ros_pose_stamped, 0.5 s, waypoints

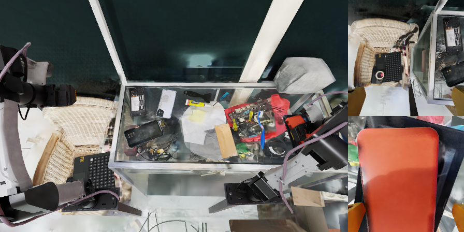R 235 -573 33, 24 5 -97, 26 -97 1, 94. L 271 354 307, 47 0 -88, 2 -100 1, 94. Camera -96 -16 865, 46 0 -89, -3 -100 -1
right_pose: {position: {x: 0.2353, y: -0.5729, z: 0.0327}, orientation: {x: -0.984, y: -0.129, z: -0.124, w: 0.012}}
right_gripper: {position: 0.0940}
left_pose: {position: {x: 0.2714, y: 0.3541, z: 0.3069}, orientation: {x: 0.970, y: 0.010, z: 0.243, w: 0.003}}
left_gripper: {position: 0.0940}

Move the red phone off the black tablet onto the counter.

right_pose: {position: {x: 0.2283, y: -0.5627, z: 0.0216}, orientation: {x: -0.985, y: -0.127, z: -0.117, w: 0.022}}
left_pose: {position: {x: 0.2715, y: 0.3541, z: 0.3069}, orientation: {x: 0.970, y: 0.010, z: 0.244, w: 0.003}}
